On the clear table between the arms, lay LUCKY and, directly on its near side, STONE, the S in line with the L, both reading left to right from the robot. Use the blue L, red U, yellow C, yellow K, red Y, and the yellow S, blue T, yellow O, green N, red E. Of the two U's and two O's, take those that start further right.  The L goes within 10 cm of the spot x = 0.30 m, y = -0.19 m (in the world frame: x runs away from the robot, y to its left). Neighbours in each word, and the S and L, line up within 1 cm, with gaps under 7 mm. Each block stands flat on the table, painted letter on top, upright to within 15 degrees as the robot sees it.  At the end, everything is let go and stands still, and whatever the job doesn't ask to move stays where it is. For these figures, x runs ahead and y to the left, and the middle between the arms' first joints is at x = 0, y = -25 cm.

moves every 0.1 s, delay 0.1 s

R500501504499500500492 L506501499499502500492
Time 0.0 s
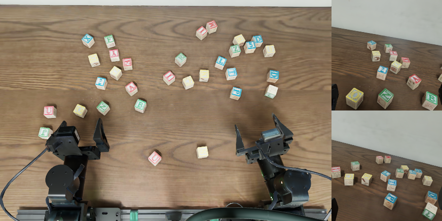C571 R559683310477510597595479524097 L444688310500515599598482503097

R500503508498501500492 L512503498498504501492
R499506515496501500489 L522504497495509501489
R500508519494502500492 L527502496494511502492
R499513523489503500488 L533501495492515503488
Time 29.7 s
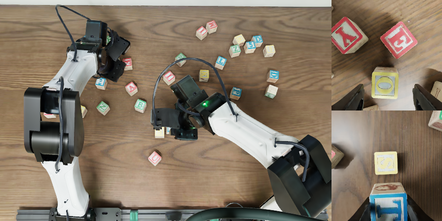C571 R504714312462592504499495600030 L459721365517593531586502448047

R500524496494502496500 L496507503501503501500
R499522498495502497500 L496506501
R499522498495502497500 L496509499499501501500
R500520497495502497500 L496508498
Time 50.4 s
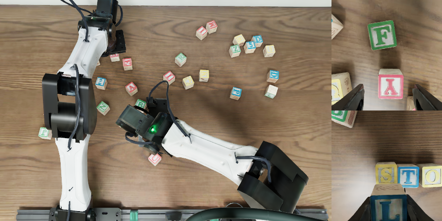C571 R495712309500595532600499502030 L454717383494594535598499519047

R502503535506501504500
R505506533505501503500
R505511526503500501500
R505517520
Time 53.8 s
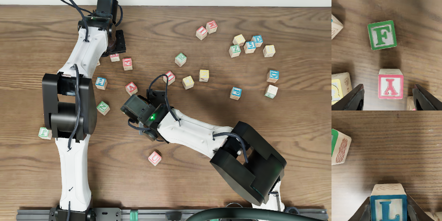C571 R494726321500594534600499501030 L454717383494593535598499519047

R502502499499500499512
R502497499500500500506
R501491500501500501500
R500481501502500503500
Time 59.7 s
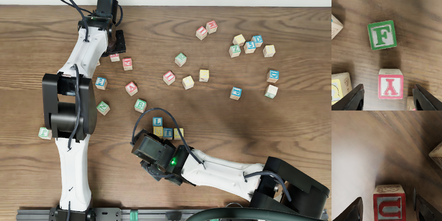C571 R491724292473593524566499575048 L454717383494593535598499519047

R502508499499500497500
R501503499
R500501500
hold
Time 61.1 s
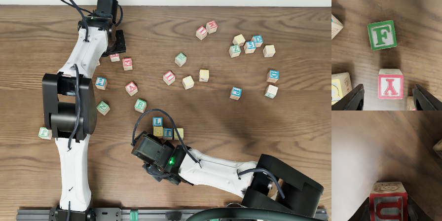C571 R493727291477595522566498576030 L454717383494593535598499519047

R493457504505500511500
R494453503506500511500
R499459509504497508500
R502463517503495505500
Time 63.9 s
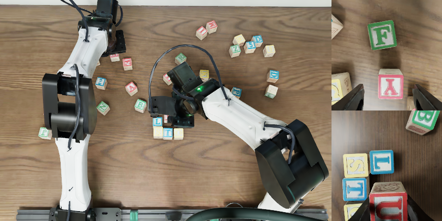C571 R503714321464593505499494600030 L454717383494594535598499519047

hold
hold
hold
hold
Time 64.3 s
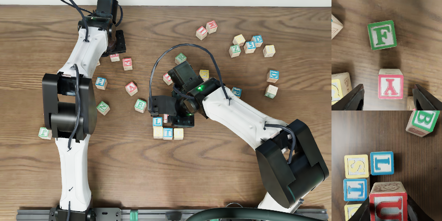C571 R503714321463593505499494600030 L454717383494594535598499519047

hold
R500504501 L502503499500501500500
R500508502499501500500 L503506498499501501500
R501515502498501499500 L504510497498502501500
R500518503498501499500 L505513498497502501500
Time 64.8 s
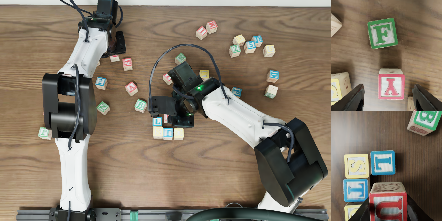C571 R503715321463593503499496600030 L454718383494594535598499519047

R499513503 L505512498497502501500
R498511502499500499500 L504512499
R497510502 L503508501
R496510502 L503506501
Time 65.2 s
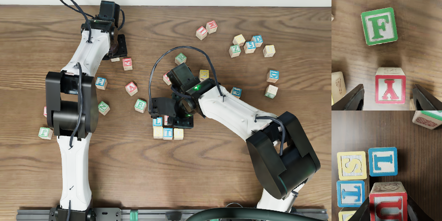C571 R503720321465594501499499600030 L455722382494595532598500519047

R496507501 L502506500
R496507499500500500500 L502508499498501501500
R496508498 L502508500
R496510498 L502507500
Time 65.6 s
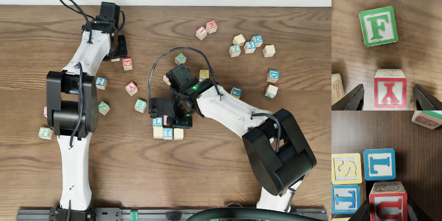C571 R503722322465594501499499600030 L455724382494595532598500519047

R496508498499501500500 L503503502
R496508497 L503501502
R497506497 L503501502
R496504498 L502501502
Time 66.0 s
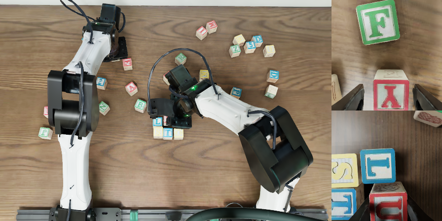C571 R503725322466594500499500600030 L455726382494595531598500519047

R496502498 L502501501
R496502498 L502501501
R496502498 L502501501
R496502498
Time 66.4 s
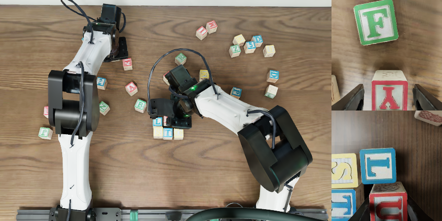C571 R502725322466594500499500600030 L455726382494595531598500518047

R497502496
R498502496
R499503496
R501503497
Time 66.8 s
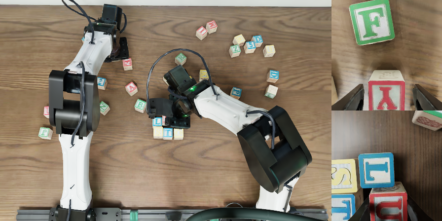C571 R501725322465594501500499600030 L455726382494595531598500518047

R502503497
R502503497
R502503497
R502502497
R501501498
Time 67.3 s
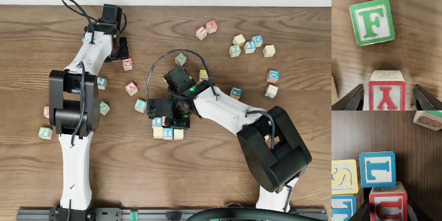C571 R501725322465594500500500600030 L455726382494595531598501518047

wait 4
R499500500
hold
R498500500
R499500500
hold
hold
hold
R500501501 L500499501500500500480
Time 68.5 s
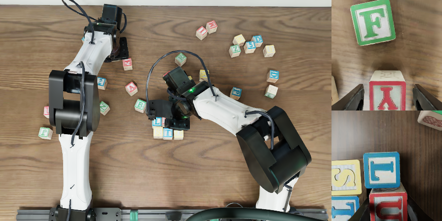C571 R501725321465594500500500600030 L455726382494595531598501518047

R500502501 L500500501499500500480
R500503501500500499508 L500499501500500500485
R500503500 L500500500500500500493
R500502500500500499514 L500494500501500499493
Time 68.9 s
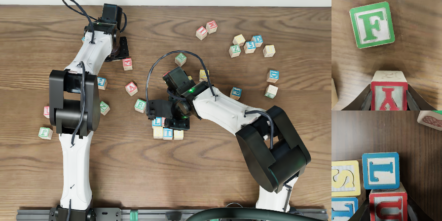C571 R501726321465594500500500600030 L455727383494595531598501518029

R500500501500500500506 L500489501502500499494
R500494502501500501500 L500479502504500499504
R499489503502500501500 L501468504505500499500
R499479504504500503500 L500457503507500499500
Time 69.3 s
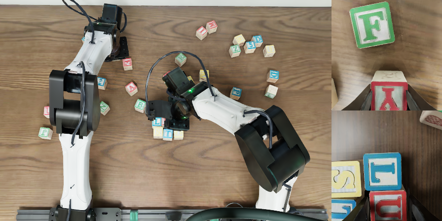C571 R501726321465594499500501600037 L455727383494595531598501518029

R498468504506500504500 L500446504509500498500
R498457504508500505500 L500442502510501498500
R498450504509500506500 L500444497508502499500
R501460506507504504500 L501456487506506499500
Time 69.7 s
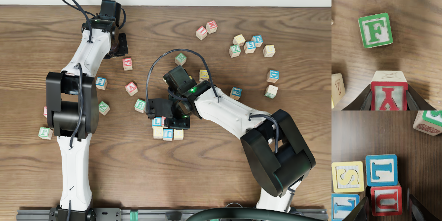C571 R500719322462593504500496600037 L455717383494593535599500517029

R503472508504509502500 L500468478503508499500
R506481511502516501505 L500477473502512499500
R509483515502522500505 L502479474502516499500
R510483518502527500506 L502480473502519499500
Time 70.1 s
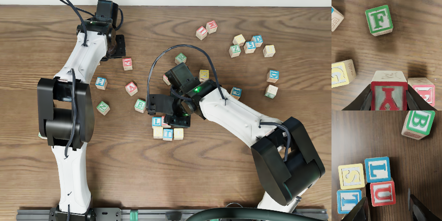C571 R501716323462592507508496600040 L455714377495593535600502510029

R511483520503529500500 L501480473502520498500
R513485520503530500500 L500481473503521498500
R514486520502530499500 L500481474503522498500
R514487519502531499506 L502482473503523498500
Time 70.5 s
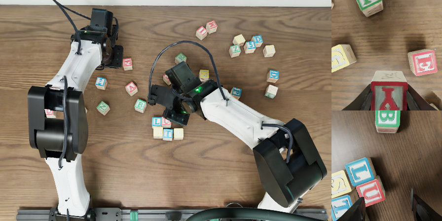C571 R502715327466593515533496594044 L455713369501594534600502491029

R514486520503531500506 L503483473503523498500
R513485521503531500506 L503484472503523498500
R512485522503531500500 L502484472503523498500
R512485523503531500500 L502484473503523498500
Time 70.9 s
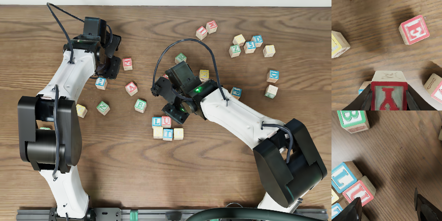C571 R506715330473594522558498581051 L455712360507595532595503470029

R511484525504531501500 L503485473504523498500
R510485525504531500500 L503486471504523498500
R511488524503531500500 L503487470503523498500
R512490523502531500500 L503486472504523498500
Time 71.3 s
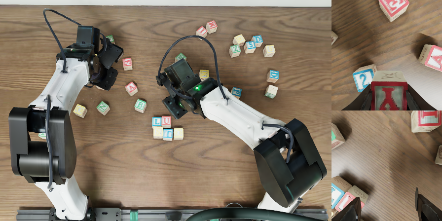C571 R508713335479593529578498562052 L454712352513595529587503451029

R512492523502531499500 L503487471504523498500
R512491523502531499500 L504488469503523498500
R512490524503531500500 L504489468502523498500
R512490524503531500500 L504490468502523497500
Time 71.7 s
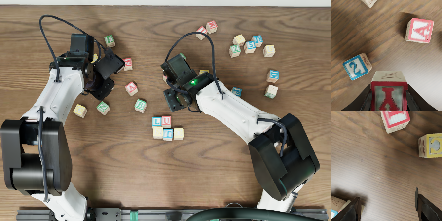C571 R510714339489594531593498538052 L454711344518595526574505433029

R513489524503532500500 L504490468503523497500
R514490525504532500500 L504490468503523497500
R515490525504532500500 L504490468503523497500
R515490524504531500500 L504491469504523497500
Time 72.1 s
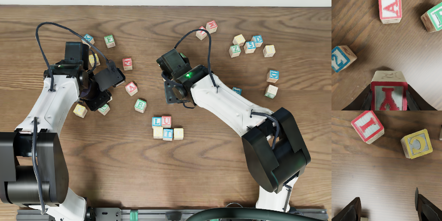C571 R512714342498595531599499511052 L454710336522595521558505419029

R515490524504531500500 L504491469504523497500
R516490525505532500500 L505492468503523497500
R517490526505532499500 L505492468503523497500
R518490526505532499500 L505496469504523496500
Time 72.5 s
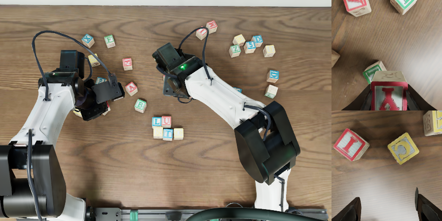C571 R513714346506595530599499483052 L453709327525595516539505408029

R518491526505532499500 L504499470504522496500
R516491521506524499500 L505499478503516496500
R516492521506524499500 L506502482503515496500
R517493520505525499500 L506504484503515496500
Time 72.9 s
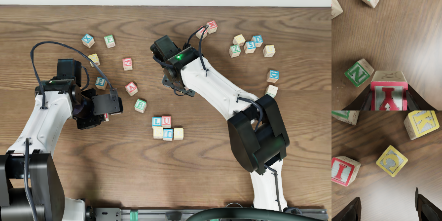C571 R515714350514595527590499457052 L453711320527595512519507402029

R515493519505521499500 L505503486502512495500
R516496518505522499500 L505502491503510495500
R515497517505522498500 L505502493503509495500
R514497517505520498500 L506503493502508495500
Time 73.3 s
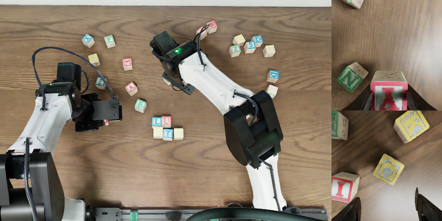C571 R516715352518595524581500442052 L453713318528595510509508401029

R514498515505522498500 L506503493501506495500
R514498514505524498500 L506504493500505495500
R513497514505521498500 L506504493499503495500
R513497513506522498500 L506504493499502495500
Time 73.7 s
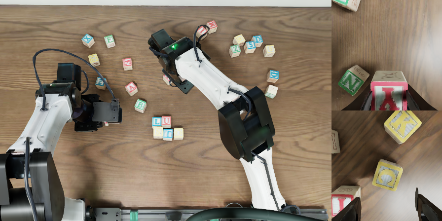C571 R517718354522595520567500426052 L453713318529595509502509400029

R513496512505525498500 L506502493499501495500
R513495511505525498500 L506502493499500495500
R512495512506523498500 L506502493499500495500
R512494511506516498500 L506502493499500495500
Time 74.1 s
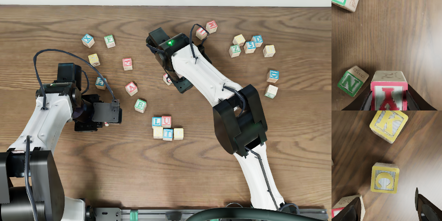C571 R517719354525595515552500415052 L453714318529595509501509400029

R512493512506510498500 L504500495500500496500
R512492511505506497500 L503498498500499497500
R513492510504504496500 L502498499
R512492510504503496500 L501497500
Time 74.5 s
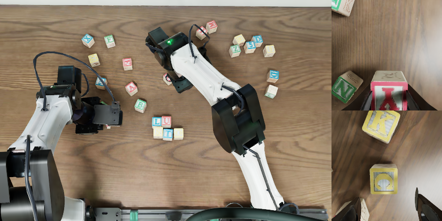C571 R517719354526595515544502410052 L455714317533594508501508400029

R512492511504502496500 L500498500
R511494509503502497500 L499498501
R508497505 L499498501
R504499502 L499498501
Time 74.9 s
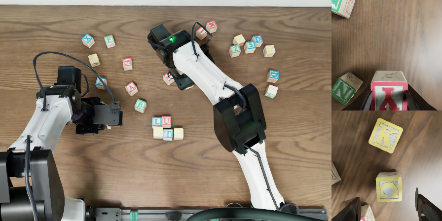C571 R520717356528594517542504409052 L455714316533594508501508400029

L499498500
hold
hold
hold
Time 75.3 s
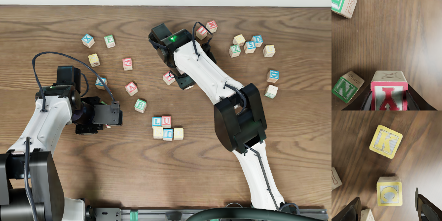C571 R521717357529594518542504409052 L455714317533594509501509400029

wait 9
R498504499 L499504501
R498507500499500500500 L499508501499500500500
R498512500498501500500 L498514502497501500500
R499515500 L499519502495501500500
R499512499 L499519501495501500500
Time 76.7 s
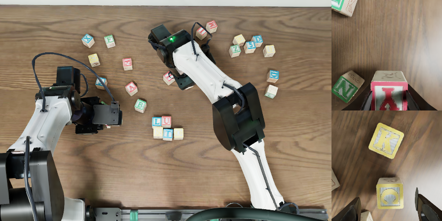C571 R521719357530594516542502409052 L454715317533594508502508400029

R499510498499501500500 L500517501496501500500
R499511498 L500515501496501500500
R499513498 L500517500495501500500
R500511499499501500500 L500515499496501500500
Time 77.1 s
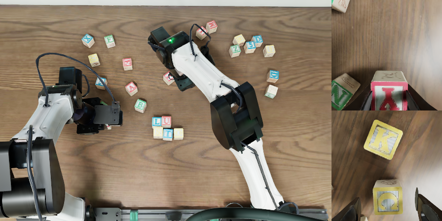C571 R521722357531594515541501409052 L454719317533594505502505400029

R500510499 L500513501497501500500
R500511499499501500500 L500513500497501500500
R500511499 L500514499496501500500
R499510499 L500513499496501500500
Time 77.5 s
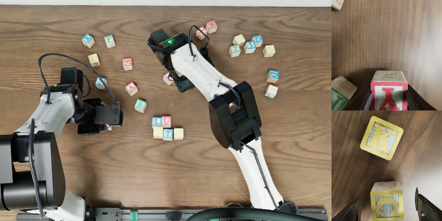C571 R521724356532594514541499409052 L454721317533594503502503400029

R499508499499500500500 L500513500497501500500
R500507498 L500511500
R500507499 L500509500
R499503500 L500508499
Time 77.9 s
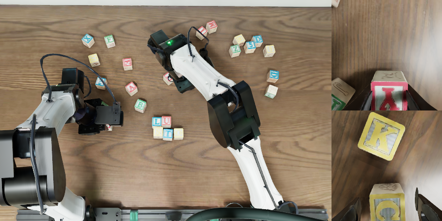C571 R521726356532594513541499409052 L454723317533594503502502400029

L500508498
L500508498
L500508498
L500506499
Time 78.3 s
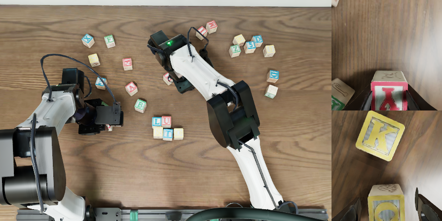C571 R521726356532594513541498409052 L454724317533594502502501400029

L500503499
hold
hold
hold
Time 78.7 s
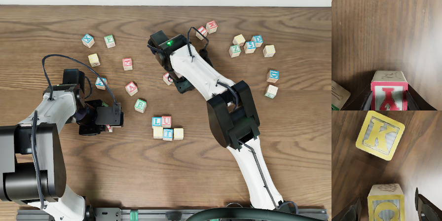C571 R521726356532594513541498409052 L454725317534594500502500400029

R500501500500501500476 L500502501
R500501500500500500476 L500504501499501500500
R500501500501500500483 L500504500499501500508
R500501500500500500493 L500502500
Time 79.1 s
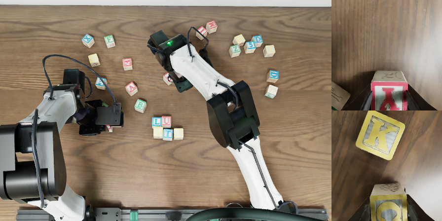C571 R521726356532594513541498409030 L454726317534594500502499400029

R500495501501500501494 L500500501500500500514
R500490502502500501494 L500500501500500500511
R499480502504500502504 L500494503502500500505
R499469503505500503500 L500488504504500500500
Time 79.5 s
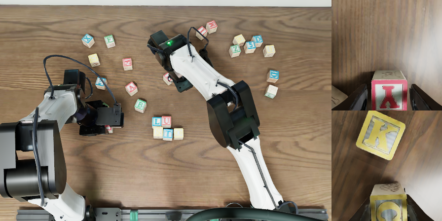C571 R521726356532594513541498409030 L454726317534594499502498400041

R499458503507500504500 L500478506507500501500
R499448503508500505500 L500468507510500501500
R498449501507495504500 L500459507513500501500
R498457499505491503500 L500457504513500501500
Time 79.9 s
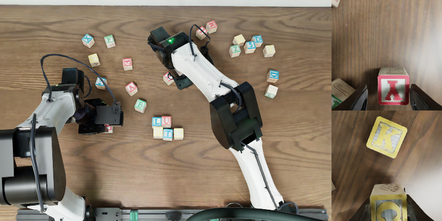C571 R520719358529594518541505409030 L454720318533594506502506400041

R499468493502483501500 L500467505509499501500
R501476487499477499500 L499478506505498500500
R500479485499473499500 L498486509502495500500
R498479484500471499500 L497486514502492500500
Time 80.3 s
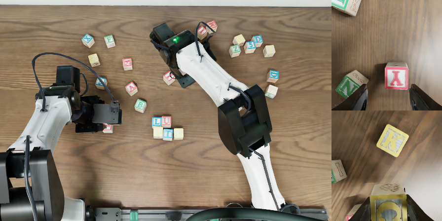C571 R520715357525594522552505415030 L454715318533594511502511401041

R496479483500469498500 L496486518502488499505
R494480482499468498500 L495489518500484499505
R493483481499468498500 L495491518499481499505
R493484480499468498500 L495492519499479499500
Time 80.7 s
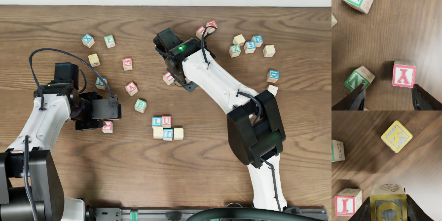C571 R520713353520594527573504432030 L453713321532594514511511401046

R494485480500468498500 L495492520500478499500
R493485480500468498500 L495492521500477498500
R493486480500468498500 L494493520499477498500
R493487480500468498500 L494493520499477498500
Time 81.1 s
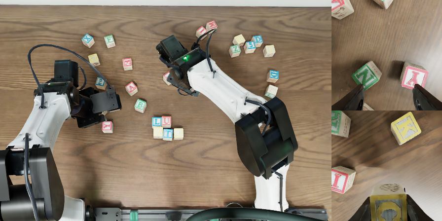C571 R518712349512594531591502458030 L452713325530594518532508406047

R493488480501467498500 L494494521500477498500
R493488480501467498500 L494494521500476498500
R493488479501467498500 L494496519500476498500
R492488479501467499500 L495497519500476498500
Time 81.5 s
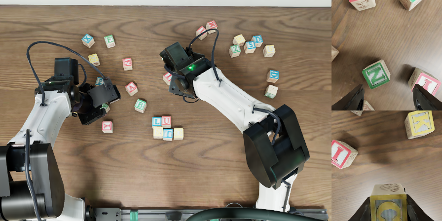C571 R517711345504594533599501485030 L451714329527593523551506414047

R492488479501467499500 L495499517500477497500
R491489479501467499500 L496503513499477497500
R491489479502467499500 L498505509498478497500
R491490479502467500500 L499507504497479497500
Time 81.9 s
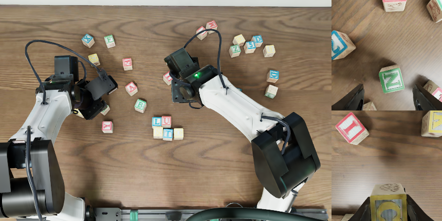C571 R516711341497594533599500510030 L449714334524592530566507425047

R492490478502467500500 L499509499496481498500
R492490478502467500500 L500508498497484498500
R492490478502467500500 L501506498498488499500
R492490479503468500500 L501504498498491499500
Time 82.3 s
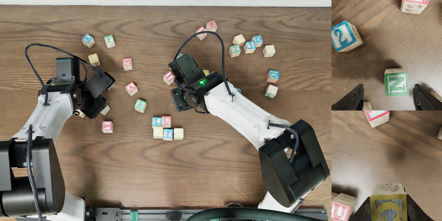C571 R515711336489595531592498538030 L448716335521592532578504437047

R492491479503468501500 L502502498498494500500
R493491479503468501500 L502501499499496500500
R493492479503467501500 L502501499
R493492480503467501500 L502501499
